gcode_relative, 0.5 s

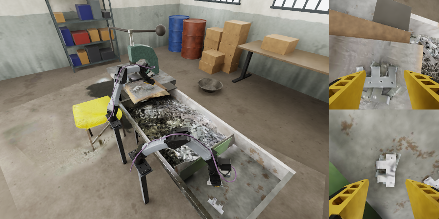R 370 -601 53, 24 -11 -97, -56 -83 -4, 73. L 495 432 242, 51 -4 -86, 19 -97 16, 72. Camera -211 -860 1067, 44 65 -62, 83 -56 0

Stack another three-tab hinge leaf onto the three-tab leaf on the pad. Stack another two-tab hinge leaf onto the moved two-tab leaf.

T1 G91 G1 X-3.8 Y6.0 Z-17.0 A2.5 B0.2 C0.0 S73.6
T2 G91 G1 X-0.2 Y0.4 Z-15.7 A-0.8 B1.8 C0.0 S72.6
